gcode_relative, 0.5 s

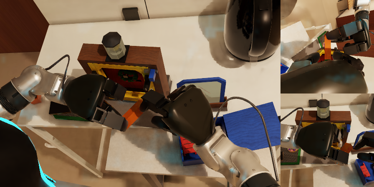R 237 -64 204, 9 87 -49, 24 46 86, 30, tips -30 63 127, -27 101 122, -56 44 54. L 216 -8 188, 0 -56 -83, -47 -73 50, 19, tips 6 73 130, 2 98 133, 43 41 59. Camera 22 -196 708, 44 27 -86, 21 -96 -20

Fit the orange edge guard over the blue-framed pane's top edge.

T1 G91 G1 X3.5 Y15.5 Z-8.0 A-0.2 B0.8 C1.2 S37.6
T2 G91 G1 X0.0 Y0.0 Z0.0 A0.0 B0.0 C0.0 S0.0
